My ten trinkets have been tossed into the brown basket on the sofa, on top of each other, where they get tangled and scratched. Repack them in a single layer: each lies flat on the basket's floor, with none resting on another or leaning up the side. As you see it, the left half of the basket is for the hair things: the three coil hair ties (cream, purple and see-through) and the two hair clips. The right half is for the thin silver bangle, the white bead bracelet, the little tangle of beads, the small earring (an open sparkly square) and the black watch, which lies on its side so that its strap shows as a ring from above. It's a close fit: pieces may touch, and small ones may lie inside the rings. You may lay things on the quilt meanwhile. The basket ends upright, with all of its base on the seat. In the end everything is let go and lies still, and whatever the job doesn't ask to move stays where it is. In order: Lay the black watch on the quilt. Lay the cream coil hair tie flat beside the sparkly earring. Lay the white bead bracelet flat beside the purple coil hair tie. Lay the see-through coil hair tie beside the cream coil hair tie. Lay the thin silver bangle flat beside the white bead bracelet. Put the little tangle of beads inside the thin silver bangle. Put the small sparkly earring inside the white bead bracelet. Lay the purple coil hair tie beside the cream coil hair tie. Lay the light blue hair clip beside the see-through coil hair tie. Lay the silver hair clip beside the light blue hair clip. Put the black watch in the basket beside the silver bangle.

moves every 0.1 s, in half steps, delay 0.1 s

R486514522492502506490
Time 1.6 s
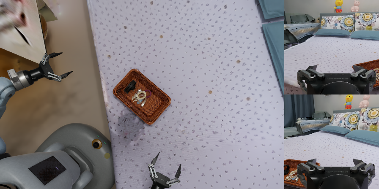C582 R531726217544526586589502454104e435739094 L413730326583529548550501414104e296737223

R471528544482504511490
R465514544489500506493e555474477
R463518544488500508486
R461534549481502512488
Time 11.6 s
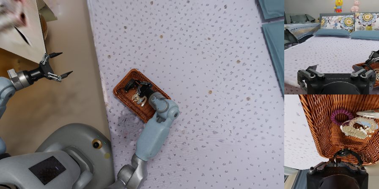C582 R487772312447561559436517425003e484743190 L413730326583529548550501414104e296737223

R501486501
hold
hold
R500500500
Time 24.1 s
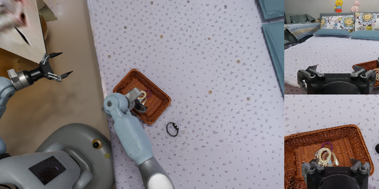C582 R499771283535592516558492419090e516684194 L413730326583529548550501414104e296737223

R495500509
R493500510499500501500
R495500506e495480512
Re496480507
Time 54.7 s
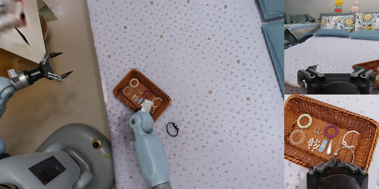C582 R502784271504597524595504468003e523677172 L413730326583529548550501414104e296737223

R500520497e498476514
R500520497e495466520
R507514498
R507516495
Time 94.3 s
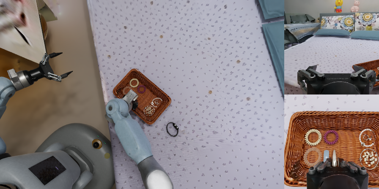C582 R489789287522594526576500435019e515688194 L413730326583529548550501414104e296737223

R500434500
R506414500
R508408494
R527438476501484499500
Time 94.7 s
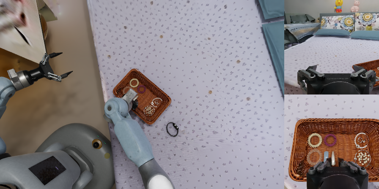C582 R490776286522594525576499434018e517683190 L413730326583529548550501414104e296737223

R542468460503468500500
R533492463500480500500e521494438
R528496463499482499500e516498444
R530498457499470501500
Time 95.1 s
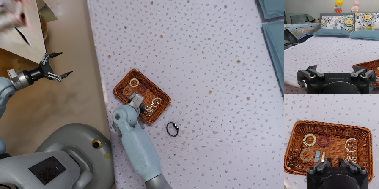C582 R497770280519594529585500447018e521678178 L413730326583529548550501414104e296737223

R539500457499478501500
R537498458500480500500
R539498454500470500500e506470430
R542500454499480499500e504462442
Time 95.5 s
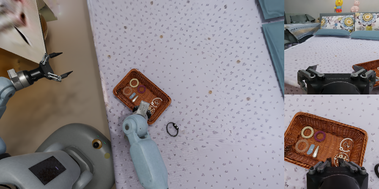C582 R504771272512594532593500464018e524676166 L413730326583529548550501414104e296737223

R539496457499480499500
R540498453500470500500
R547498454499480499500e490418469
R549498452499480499500e487432472
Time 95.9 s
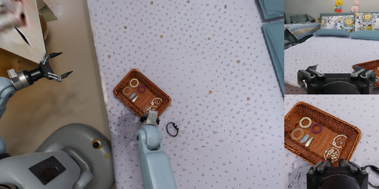C582 R511771263506594534598501481018e523664156 L413730326583529548550501414104e296737223

R550496454500472497500
R550498456499482499500
R543498458500482500500e490470472
R547496454500472500500e489466474
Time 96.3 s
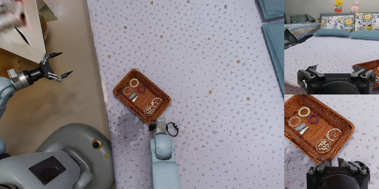C582 R519771255500594534600501499018e521656149 L413730326583529548550501414104e296737223

R549498458499480499500
R546498464499484499500
R536496466500480500500e490470493
R541496467501484499500e489466498
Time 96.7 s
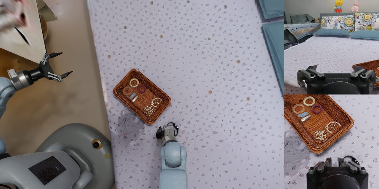C582 R526771247494594533599501516018e520652146 L413730326583529548550501414104e296737223

R533498473500488497500
R526498477500490500500
R520498483500492500500
R522498485501494499500e495482506
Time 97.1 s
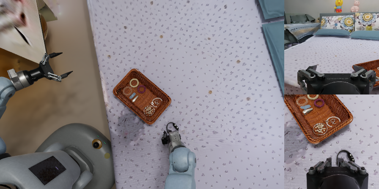C582 R531771242491594533597501526018e518647145 L413730326583529548550501414104e296737223

R515496489501494499500e493480510
R516496488499494499500
R514498491500494500500
R514498491500496500500
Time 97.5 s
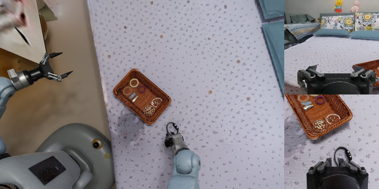C582 R534771239490594532595500530018e518645146 L413730326583529548550501414104e296737223

R511498491500496500500
R507498495
R504498498
hold
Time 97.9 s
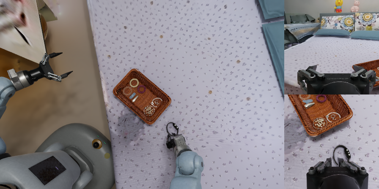C582 R535771238488594532594500533018e518645146 L413730326583529548550501414104e296737223

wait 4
R496528507
R494556513
R488572513
R491570516
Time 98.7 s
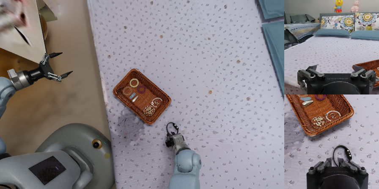C582 R535778239489594532594500533018e519648149 L413730326583529548550501414104e296737223

R492556512
R496544507e511536512
R499524504e507526501
R500512503
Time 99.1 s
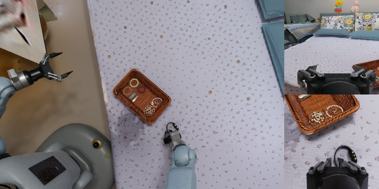C582 R534787241489594532594500534018e521654154 L413730326583529548550501414104e296737223

R501504501500502500481
R501502501500500500481
R499502501500500500489
hold
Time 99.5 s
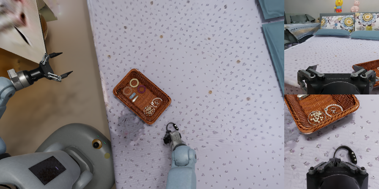C582 R534788242489594532594500533004e522655154 L413730326583529548550501414104e296737223

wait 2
R499490499
R499478499
R499436501
R499404501
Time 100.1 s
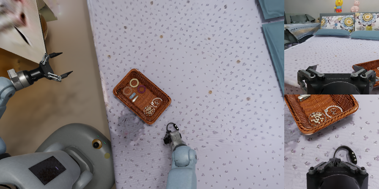C582 R534785241489594532594500533004e521654153 L413730326583529548550501414104e296737223

R500432506
R500478503
R496502496
hold
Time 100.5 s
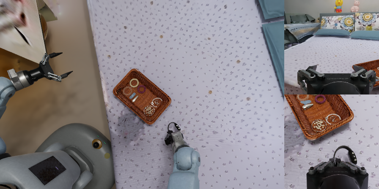C582 R534775242489594533594500533004e519649149 L413730326583529548550501414104e296737223

hold
R493480505500504500496
R488460513500508500496
R475464540501520499496
R465480557501532499496
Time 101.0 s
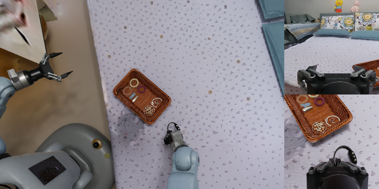C582 R533772242490594532595500530004e519647148 L413730326583529548550501414104e296737223

R449496559499534501496e499490543
R449500559499534501496e497486557
R468502536500518500496
R469502534500518500496
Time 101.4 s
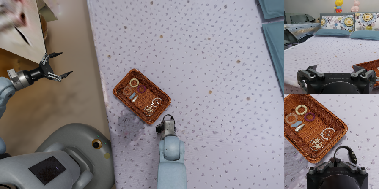C582 R526769255499594534600500503004e518645156 L413730326583529548550501414104e296737223

R467502548500532500496e490482561
R464498540500518500496e485468562
R471500536499518499496
R473502545499532499496
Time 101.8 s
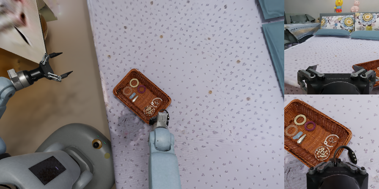C582 R520769262505594533599500485004e517642165 L413730326583529548550501414104e296737223

R470498543501518499496
R469498540501518499496e483488555
R467502548500532500496e478490572
R472498540500518500496
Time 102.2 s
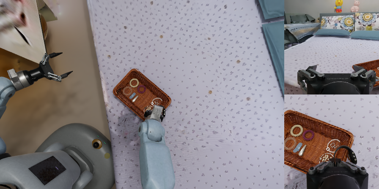C582 R514769270511594531594500466004e514641176 L413730326583529548550501414104e296737223

R477498541501520499496
R473500551501534499496
R468498544500520500496
R475498542500520500496e507546528
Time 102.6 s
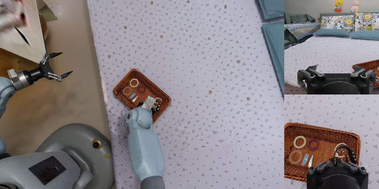C582 R508769279517594529586500449004e511642188 L413730326583529548550501414104e296737223

R473500551501534499496e509566538
R465500544503520503496
R469506540501520501496
R477510544500532500496e502576540
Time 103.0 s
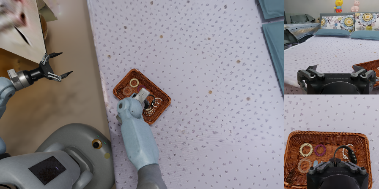C582 R503769286521594526578499438004e511649194 L413730326583529548550501414104e296737223

R471534538501518501496e509594529
R485550519502506504496
R497550503
R499536507e511564497
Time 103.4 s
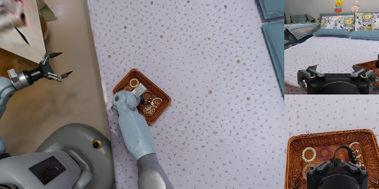C582 R500776291525594523569499427004e512664199 L413730326583529548550501414104e296737223

R500522503e515566486
R496522499
R496516504
R499518501e507548490
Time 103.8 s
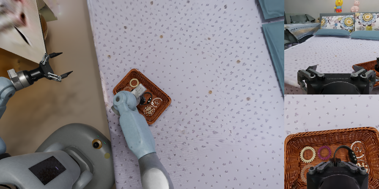C582 R500781292525594523569499427004e514674198 L413730326583529548550501414104e296737223

R499516501e508556485
R496520499
R497514503
R500514503
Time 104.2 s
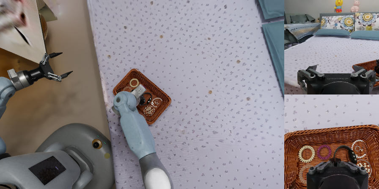C582 R500784292525594523569499427004e514681197 L413730326583529548550501414104e296737223

R499510501e501534493
R500506500e502530491
R497504500
hold
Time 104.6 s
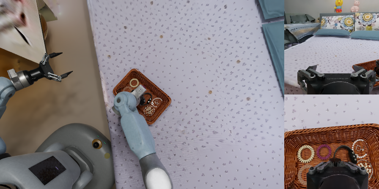C582 R500786292525594523569499427004e515685196 L413730326583529548550501414104e296737223

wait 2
R500504500
R500508500
R500510500
R500508500
R500506500500500500514e500520494
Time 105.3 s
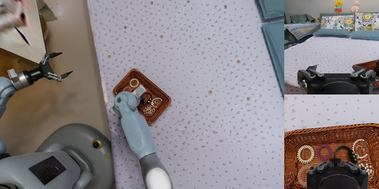C582 R500787292525594523569500427004e514686196 L413730326583529548550501414104e296737223

R500502500501500499507e501520493
R499498499500502500505
R499492499
R496462499
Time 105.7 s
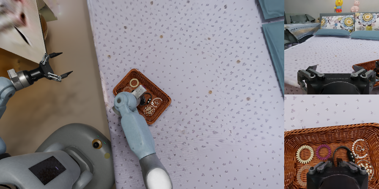C582 R500787292525594523568499427012e515688195 L413730326583529548550501414104e296737223

R494434497
R475418477503498500510
R454420450503498500510e519476461
R436430434501498501519e518480459
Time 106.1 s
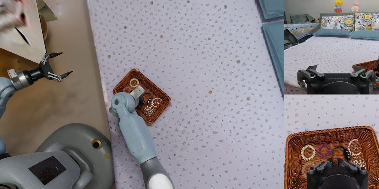C582 R498775288526594522568499426016e517683192 L413730326583529548550501414104e296737223

R427436432501496501514
R439448442500496500516
R451458453500498500509
R476478476501498499505
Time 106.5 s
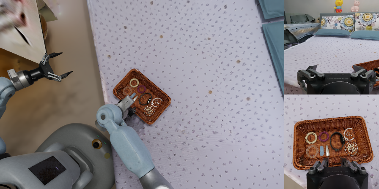C582 R486764275525594522568499427036e519679186 L413730326583529548550501414104e296737223

R491492492e501484496
Re500488500
hold
hold
